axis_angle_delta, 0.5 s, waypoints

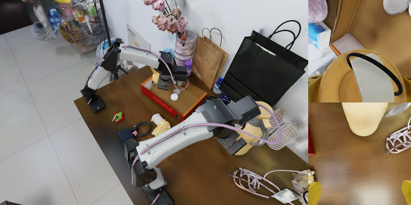R 275 -359 308, 45 1 -89, -3 -100 -2, 94. L 387 100 136, 39 46 -80, -63 -50 -60, 82. Camera -99 -452 909, 35 47 -81, 80 -59 0

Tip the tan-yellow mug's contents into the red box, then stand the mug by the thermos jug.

right position: 0.0 0.0 0.0
left position: -2.0 -4.3 2.1; rotation: -0.96 0.09 0.28 26.8; gripper: 6.8
